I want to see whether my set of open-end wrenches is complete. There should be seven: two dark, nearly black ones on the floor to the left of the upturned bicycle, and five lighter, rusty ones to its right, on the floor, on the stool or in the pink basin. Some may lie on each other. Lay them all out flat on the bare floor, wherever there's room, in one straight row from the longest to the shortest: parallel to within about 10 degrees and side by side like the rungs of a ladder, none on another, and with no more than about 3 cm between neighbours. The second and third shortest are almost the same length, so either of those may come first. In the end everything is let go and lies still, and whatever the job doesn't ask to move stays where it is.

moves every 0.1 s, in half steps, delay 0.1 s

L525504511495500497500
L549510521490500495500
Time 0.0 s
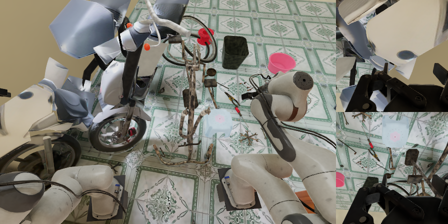C558 R607687387496589545400499493087e601640238 L306652368495589546400499491088e391621254

L589520533484498491500
L620528542477496489500
L641538541474494486500
L648544537474494486500
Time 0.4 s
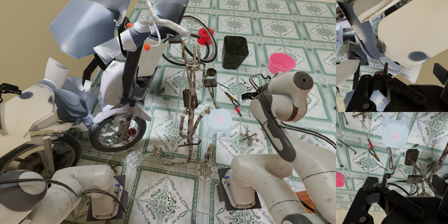C558 R607687387496589545400499493087e601640238 L321655375499593538400503491088e392620256

L647552528474494486500
L648556520476494485500
L650560513480494484500
L650564506480494486500
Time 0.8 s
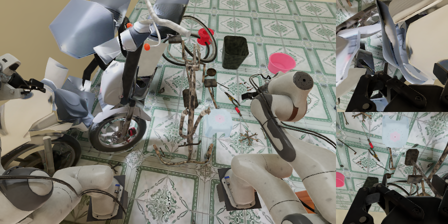C558 R607687387496589545400499493087e601640238 L342663380504596526401508489088e395619258

L650568500482494485500
L652570493484494484500
L652574487486494484500
L650578481486494484500
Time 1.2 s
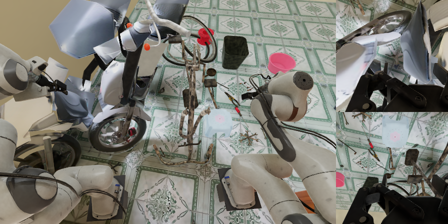C558 R607687387496589545400499493087e601640238 L363674382510598516402513486088e397618258

L645584478489492485500
L640588478491492486500
L634594478493492485500
L631598477493492485500
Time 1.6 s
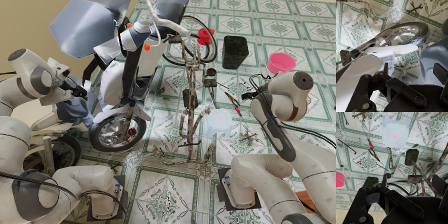C558 R607687387496589545400499493087e601640238 L381685380516598509403517483088e397619257

L624604473495490485500
L619608472495490485500
L612614468495490485500
L607618466495488485500
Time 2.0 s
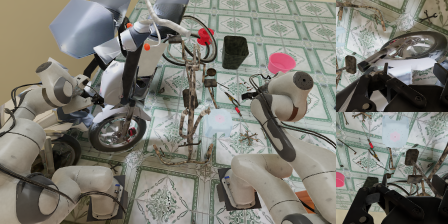C558 R607687387496589545400499493087e601640238 L401704376524597504405524478088e397619256

L598624465496488487500
L592628465496488487500
L583632464496488487500
L577636465494486487500
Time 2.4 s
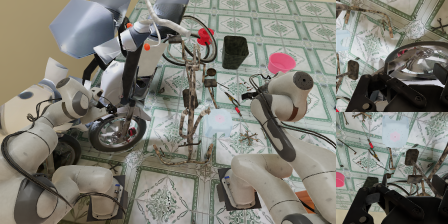C558 R607687387496589545400499493087e601640238 L414723371531595501408530473088e396618259

L566640465492486490500
L557644464493486492500
L547648463492488496500
L536652463491488499500
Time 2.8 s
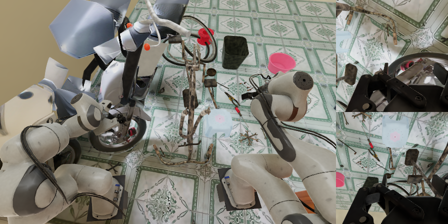C558 R607687387496589545400499493087e601640238 L423744365535594500412533465088e396616269

L521656461489488504500
L508658461488488508500
L489660461488486515500
L475662462486486520500
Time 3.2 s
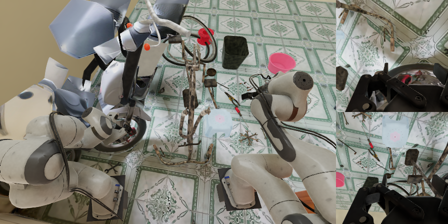C558 R607687387496589545400499493087e601640238 L427765358535594498416531456088e400614289

L454660463486486526500
L441658469487486530500
L428654474488486532500
L423652473489488531500
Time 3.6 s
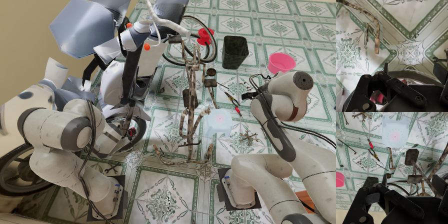C558 R607687387496589545400499493087e601640238 L419786351525597495418519446088e413621315

L414648472491490530500
L408646472493490528500
L397642471496490525500
L390638474497490522500
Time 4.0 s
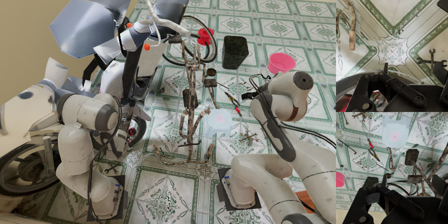C558 R607687387496589545400499493087e601640238 L408806344513599492421506439088e424636337

L384636476501490516500
L387634477503492514500
L392630480504494511500
L399628482505496509500e516662573
